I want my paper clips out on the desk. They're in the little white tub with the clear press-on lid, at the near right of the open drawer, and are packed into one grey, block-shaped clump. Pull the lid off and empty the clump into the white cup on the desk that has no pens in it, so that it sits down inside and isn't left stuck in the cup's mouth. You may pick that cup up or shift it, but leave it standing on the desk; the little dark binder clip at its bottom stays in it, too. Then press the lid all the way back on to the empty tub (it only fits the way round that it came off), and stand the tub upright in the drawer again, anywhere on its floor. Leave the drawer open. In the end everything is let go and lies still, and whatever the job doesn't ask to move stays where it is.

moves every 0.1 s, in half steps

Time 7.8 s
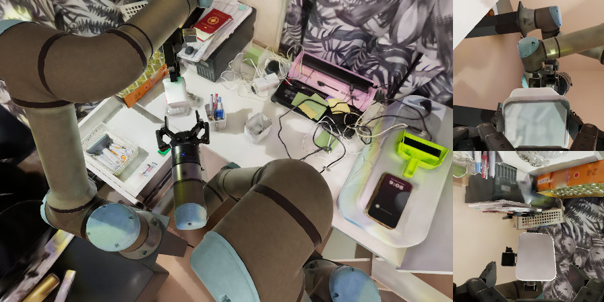C565 R466654353483502599402505483087 L462651372517534408505406466075

L503500501
L501500502
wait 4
R496500506
R494502513
R489502530
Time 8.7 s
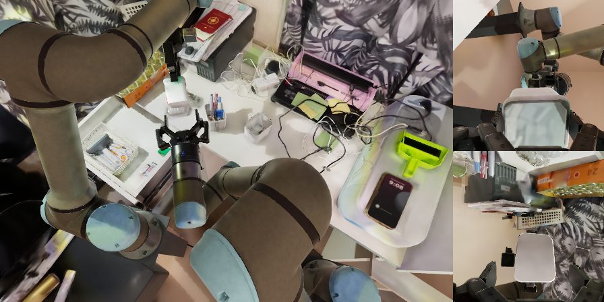C565 R465654355483502599402505483087 L462651373518534408505406466075

R487504542501500502500
R485502553
R484504556
R488502550
R490502540
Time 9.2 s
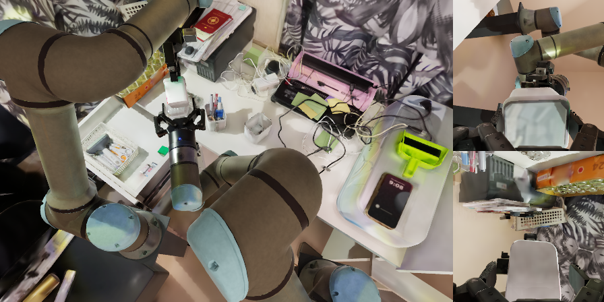C565 R462655366483501599401504483087 L462651373518534408505406466075

R495500526
R494500517
R497500508498498501460
R498500505498498501460
R501498502501500502460
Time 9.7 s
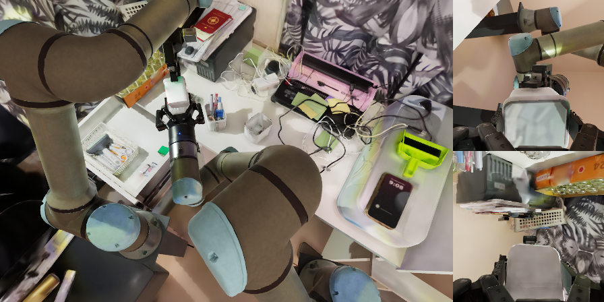C565 R461655369483502598402504482063 L462651373518534408505406466075

R500496500501500502460
R500496500501500502460
R500498500500500500460
R500498500500500500460
hold
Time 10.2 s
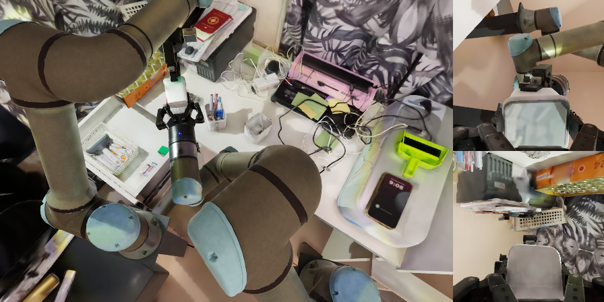C565 R461655369483502598402504483058 L462651373518534408505406466075

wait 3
L501500502
L500500504
L498496516
L495490526
L493486537
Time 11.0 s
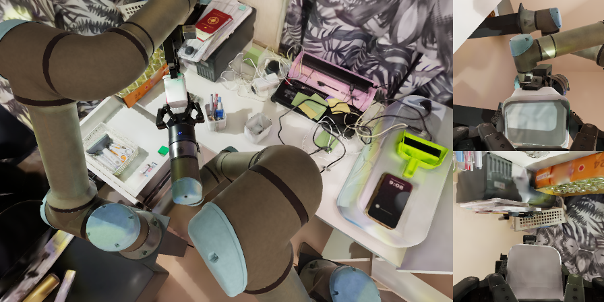C565 R461654369483502598402504483058 L461650376518534408505406466075

L492484540
R513506499497506499490 L492488533
R526510500494512500490 L493490525
R558520500487526501490 L496496512
R580526500482534503490 L500498506
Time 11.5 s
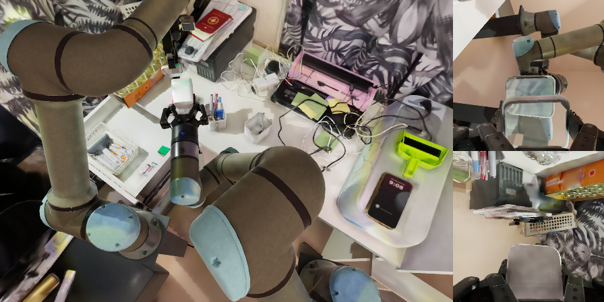C565 R468657369493507600400503493058 L460648382518534408505406466075

R609536497477546501490
R622542498473552502490
R633544498470556501490
R631544499471556503490
R626542497475554503490
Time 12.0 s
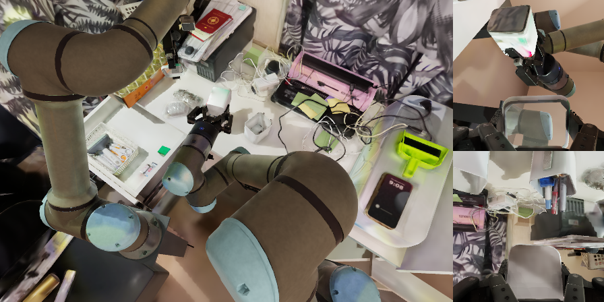C565 R496667369533529590406504533058 L460648382518534408505406466075

R621544497480554504490
R613544498485552506490
R607544498488550507490
R592540500491544506490
R581536498493540505490
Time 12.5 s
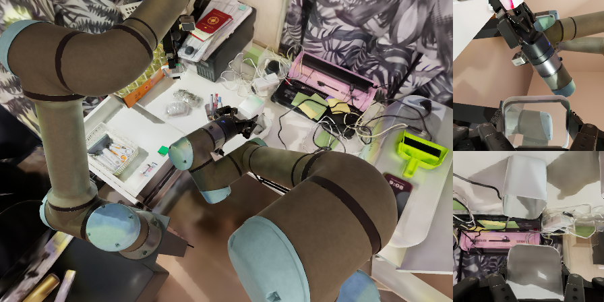C565 R521677368563540567425506566058 L460648382518534408505406466075

R556526499495528504490
R539516500497520503490
R517506500498508501490
R507502501
hold
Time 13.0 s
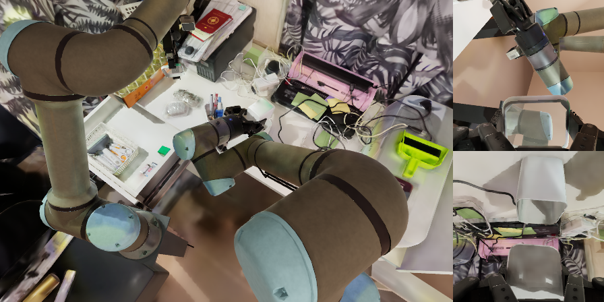C565 R527680368569542559433506574058 L460648382518534408505406466075

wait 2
R501508502
R499516503
R500536504
R499550507498502501490
R501560508494502507490
